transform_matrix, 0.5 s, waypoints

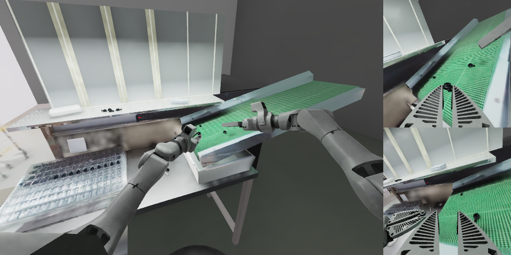R 520 -151 328, 63 68 -37, 61 -73 -32, 43. L 510 6 271, 88 -41 -24, -47 -82 -34, 19. Base. Camera -238 28 695, 89 2 -45, 1 -100 -1
right matrix: 0.486 0.608 0.628 0.520 0.025 -0.728 0.685 -0.151 0.874 -0.317 -0.369 0.328; gripper: 0.043
left matrix: 0.058 -0.470 0.881 0.510 -0.409 -0.816 -0.408 0.006 0.911 -0.337 -0.239 0.271; gripper: 0.019
base: 0.000 0.000 0.000

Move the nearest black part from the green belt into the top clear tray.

right matrix: 0.486 0.608 0.628 0.518 0.025 -0.728 0.685 -0.153 0.874 -0.317 -0.369 0.328; gripper: 0.045
left matrix: 0.240 -0.329 0.913 0.479 -0.308 -0.918 -0.250 0.144 0.921 -0.222 -0.322 0.251; gripper: 0.015
